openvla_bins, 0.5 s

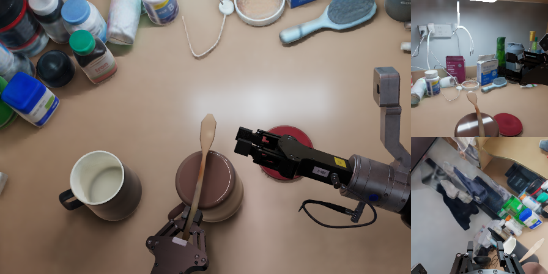R 56 7 707, -95 -31 -2, 9 -34 93, 37. L -20 115 780, 35 -84 42, 93 26 -26, 10. Camera 884, -16 -33 -93

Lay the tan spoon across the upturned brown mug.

128 128 128 128 128 128 138 129 134 142 128 127 132 0
